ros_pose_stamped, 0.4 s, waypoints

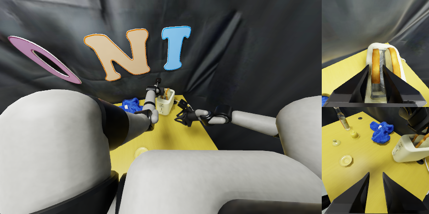R 405 -39 241, 36 68 -64, 89 -46 1, 32. L 745 52 190, 71 -42 -56, -36 -91 22, 33. Base. Camera 62 61 688, 70 0 -72, 1 -100 0
right_pose: {position: {x: 0.4052, y: -0.0393, z: 0.2408}, orientation: {x: -0.774, y: -0.471, z: -0.364, w: 0.216}}
right_gripper: {position: 0.0324}
left_pose: {position: {x: 0.7446, y: 0.0516, z: 0.1904}, orientation: {x: 0.877, y: -0.117, z: 0.430, w: 0.182}}
left_gripper: {position: 0.0332}
base: {forward: 0.0000, left: 0.0000, turn_left: 0.000}

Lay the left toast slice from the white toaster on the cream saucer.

right_pose: {position: {x: 0.4053, y: -0.0395, z: 0.2410}, orientation: {x: -0.774, y: -0.471, z: -0.364, w: 0.216}}
right_gripper: {position: 0.0335}
left_pose: {position: {x: 0.7460, y: 0.0513, z: 0.1919}, orientation: {x: 0.876, y: -0.117, z: 0.432, w: 0.179}}
left_gripper: {position: 0.0325}
base: {forward: -0.0003, left: 0.0001, turn_left: 0.000}
